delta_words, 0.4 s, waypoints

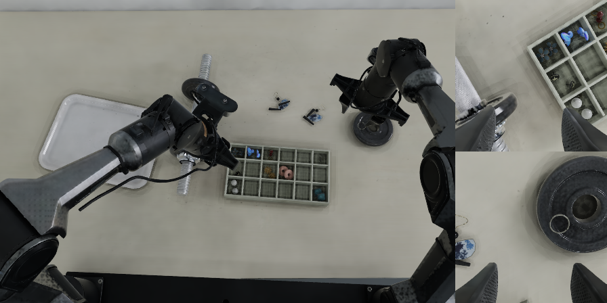R 277 770 384, -1 100 3, 82 2 -57, 50. L -42 727 292, 19 96 22, 78 -2 -62, 46. Camera 855, -1 93 36, 100 1 0

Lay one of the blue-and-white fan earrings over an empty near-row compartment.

R left 77 down 20 away 29 tipaway 1 cw 8 open 1 L left 136 up 15 near 3 ccw 16 tipleft 1 open 4
